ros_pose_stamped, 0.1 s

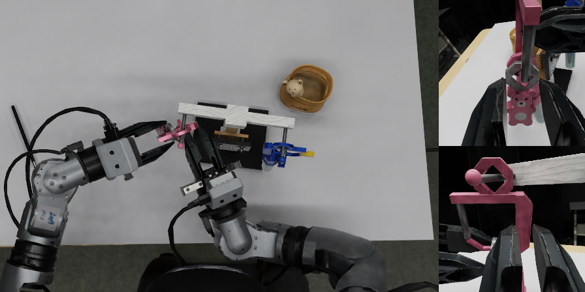R 285 36 192, 89 35 29, 40 -91 -11, 13. L 287 83 169, 42 -87 -27, -89 -34 -30, 28. Camera 109 0 1028, 18 0 -98, -1 -100 0
right_pose: {position: {x: 0.2847, y: 0.0360, z: 0.1923}, orientation: {x: -0.591, y: -0.079, z: -0.779, w: 0.194}}
right_gripper: {position: 0.0127}
left_pose: {position: {x: 0.2871, y: 0.0833, z: 0.1687}, orientation: {x: 0.600, y: -0.523, z: 0.557, w: 0.235}}
left_gripper: {position: 0.0277}

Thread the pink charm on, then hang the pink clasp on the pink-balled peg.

right_pose: {position: {x: 0.2849, y: 0.0359, z: 0.1925}, orientation: {x: -0.591, y: -0.079, z: -0.779, w: 0.194}}
right_gripper: {position: 0.0000}
left_pose: {position: {x: 0.2870, y: 0.0831, z: 0.1689}, orientation: {x: 0.601, y: -0.523, z: 0.557, w: 0.235}}
left_gripper: {position: 0.0387}
